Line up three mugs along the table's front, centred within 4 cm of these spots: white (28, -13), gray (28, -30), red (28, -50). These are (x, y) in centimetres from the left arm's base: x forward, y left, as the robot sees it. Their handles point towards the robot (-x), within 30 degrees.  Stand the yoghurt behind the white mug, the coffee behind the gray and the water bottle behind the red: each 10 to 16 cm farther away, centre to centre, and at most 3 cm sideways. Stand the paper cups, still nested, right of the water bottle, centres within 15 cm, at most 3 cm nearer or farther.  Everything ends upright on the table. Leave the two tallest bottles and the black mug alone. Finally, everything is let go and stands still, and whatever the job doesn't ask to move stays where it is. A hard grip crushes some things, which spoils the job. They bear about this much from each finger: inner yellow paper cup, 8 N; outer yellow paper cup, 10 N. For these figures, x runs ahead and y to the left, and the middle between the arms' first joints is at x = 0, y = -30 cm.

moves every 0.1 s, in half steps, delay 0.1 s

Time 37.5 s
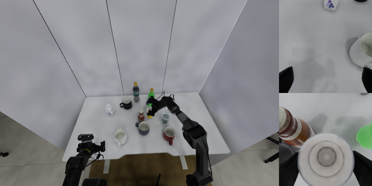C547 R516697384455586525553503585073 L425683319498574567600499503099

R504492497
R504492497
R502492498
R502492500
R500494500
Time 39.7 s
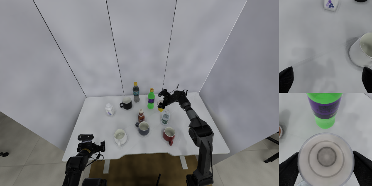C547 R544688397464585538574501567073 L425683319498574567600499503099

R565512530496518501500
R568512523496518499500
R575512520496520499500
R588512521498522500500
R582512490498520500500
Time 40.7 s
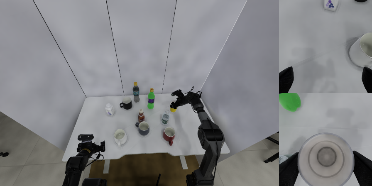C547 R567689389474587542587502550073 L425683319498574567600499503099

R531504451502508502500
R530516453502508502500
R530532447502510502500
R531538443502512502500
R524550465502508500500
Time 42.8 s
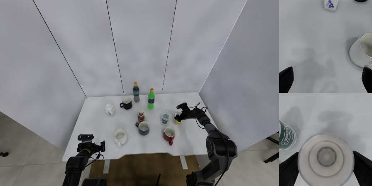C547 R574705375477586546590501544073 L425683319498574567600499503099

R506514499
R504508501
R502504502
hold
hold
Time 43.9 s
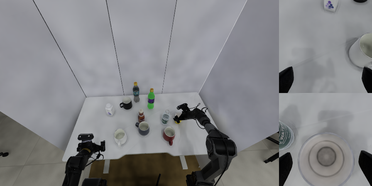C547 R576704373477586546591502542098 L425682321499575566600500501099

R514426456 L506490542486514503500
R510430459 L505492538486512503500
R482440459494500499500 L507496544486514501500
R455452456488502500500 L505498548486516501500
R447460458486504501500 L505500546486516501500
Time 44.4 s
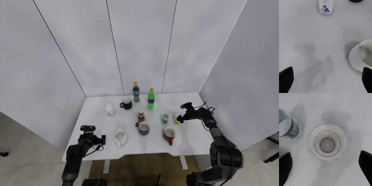C547 R574693365477587543591504541098 L426679331503579561600503492099

R435470460485506499500 L503502548486516501500
R429476461485508497500 L502506553485516499500
R436480466487508494500 L501508547487514498500
R437478461489510494500 L500510551487516498500
R435474458490514492500 L499514557487518496500
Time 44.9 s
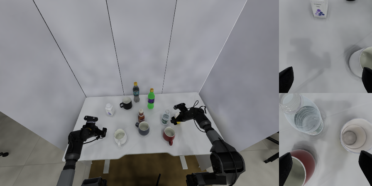C547 R562691359480591535593506536098 L426679341507584554598503483099

R448476465495512493500 L499512547489514498500
R450472465498516492500 L498516549489516496500
R448470461500518492500 L495518558489516496500
R462472471503516493500 L496516544491512496500
R455480480503518493500 L497516545493510495500
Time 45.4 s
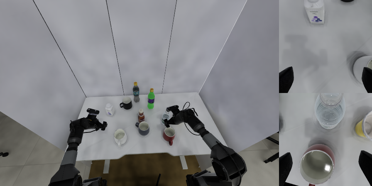C547 R549688351488593534596503527098 L425681353513586549596501472099

R446488486504520491500 L494516554493510495500
R429500494506522491500 L494514564495508497500
R423512501509522492500 L496514562495506497500
R436514507509520492500 L498512549495502497500
R434514507511518496500 L501512547
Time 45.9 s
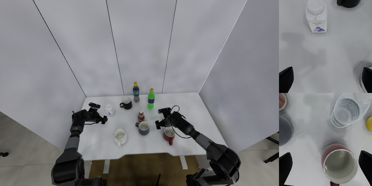C547 R536690349498593537599496515098 L423683365515587547595500469099

R425512505514516497500 L501514547
R421510503516514499500 L503514546
R416508500517512503500 L505516546
R416508496519512504500 L505518546
R420506496519510504500 L504520542
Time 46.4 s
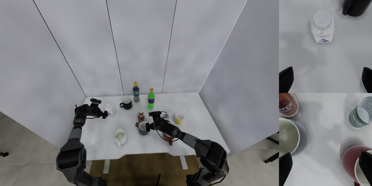C547 R520694348503590544600494506098 L422685376516587547595500469099

R440500498515508503500 L504518530
R450498496515506503500 L502518522
R456496494513504504500 L502516520
R460496494513504506500 L502516518
R462494495511502506500 L503514516
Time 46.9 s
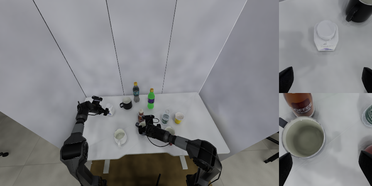C547 R510697346503586550600495501098 L422687383516587547595499469099

R469492498511502504500 L504514511
R473492499509502502500 L504512507
R475492499509502502500 L503512505
R477492498509500502500 L501512506
R479492498509500502500 L503512505
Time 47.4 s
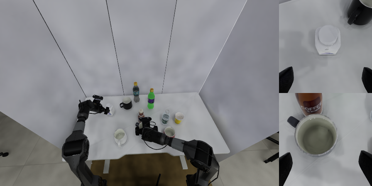C547 R505698345502585553600497500098 L422688386516587547595499469099

R479492498509500502500 L503512505
R484490501507500503500 L502510502
R488488502 L504510497
R493488504 L503508495
R495488503 L503508495
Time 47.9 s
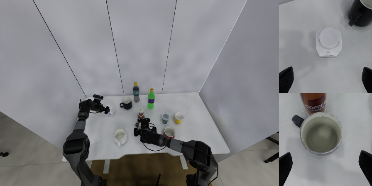C547 R503698344502584554600498500098 L422689387516587547595499469099

R495488503 L501508496
R495488503 L501508496
R495490503 L502504498
R498492502
hold
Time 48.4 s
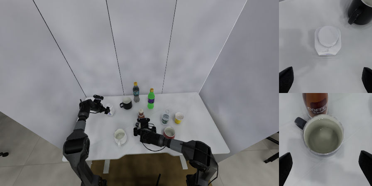C547 R502697345501583556600499500098 L423690386517588545595498469099

hold
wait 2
R500512522 L508520521500500500491
R496522544 L516540542500498500491
R497530558 L521552553500496500495
R499526547 L515540544
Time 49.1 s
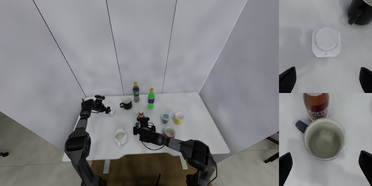C547 R502699349501583556600499499098 L425695390517589543595497469091

R498532533 L510530541504496501500
R498536521 L506524540506498501500
R498538519 L505522538506498501500
R503538514 L504520532
R506536511 L505516527
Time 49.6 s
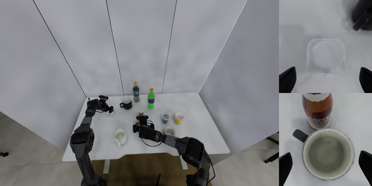C547 R501705354500582557600499500098 L427703397516589543595497470091

R508534509 L503510524
R508530509 L502508522
R507528507 L502508520
R507526507 L502508520
R507526507 L502508520
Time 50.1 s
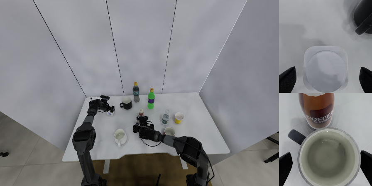C547 R501709355500582557600499501098 L428706400516589543595497470091

R507522505 L499504516
R507518503 L498498513
R506514501 L498496511
R508512500 L498494509
R508512500 L498494509
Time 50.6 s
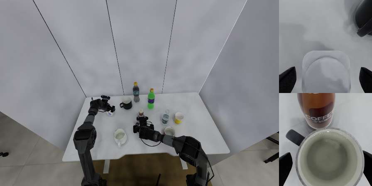C547 R501710356500582557600499500098 L428707401516589543595497470091

R508512500 L498494509
R506510501 L499496506
R504506501 L499498504
hold
hold
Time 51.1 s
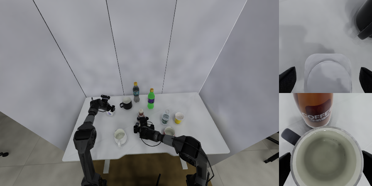C547 R502711356501583556600499500098 L428706402516588545595498470091

hold
hold
R500500500500502500460 L500500498500500500460
R500500500500502500460 L500500498500500500460
R500500500500502500460 L500500498500500500460
R500500500500502500460 L500500498500500500460
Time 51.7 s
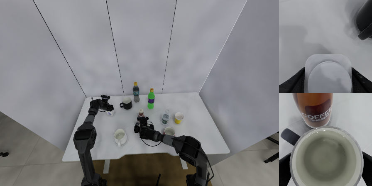C547 R502711356501583556600499500089 L428706402516588545595498470056

R500500500500502500460 L500500498500500500460
L502500498500500500460
L500500498500500500460
R498486500 L500486498
R498472500 L500474498
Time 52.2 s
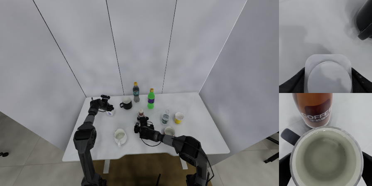C547 R502711356501583556600499499089 L428706402516588545595498470055

R498444500 L500444498
R498414500 L502416500
R496420503 L501422504
R491428506507496505490 L501444504
R489438508510494508490 L502468502
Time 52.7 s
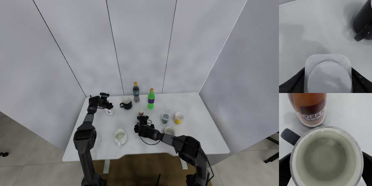C547 R503708355507585552600494497089 L428699402516589543595498470055

R487444509510494508490 L500474502
R487444509510494510490 L501474504
R489444508510496510490 L501474504
R489452508508496509490 L501476504
R493468507505498505490 L501480504
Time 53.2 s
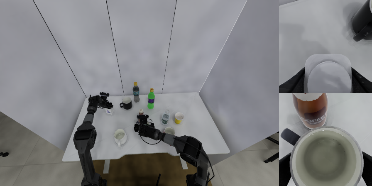C547 R502702356503584555600498499089 L428698402516589544595498470055

R497486505 L500484502
L500490500
L502496500
hold
hold
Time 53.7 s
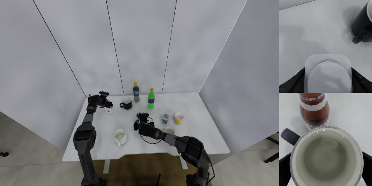C547 R502701356502583555600498499089 L428696402516588545595498470055

hold
R500502498500492500490 L505502495
R497502496500482500490 L508502490
R495502493500468502490 L515504483
R495504493500460502490 L520506478
R495504493500454502490 L524508477500498500490
R493504493500452502490 L524508477
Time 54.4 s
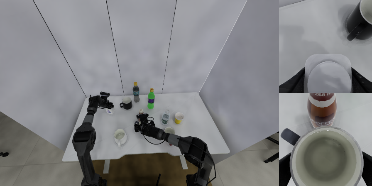C547 R502702355492584554598497519089 L432695398516588544595497470055

R491502494501452504490 L522508477
R488500492501452504490 L520508478502496502490
R486500493501452506490 L520508478
R486498493501454506490 L522508475
R486498493502456508490 L522508475
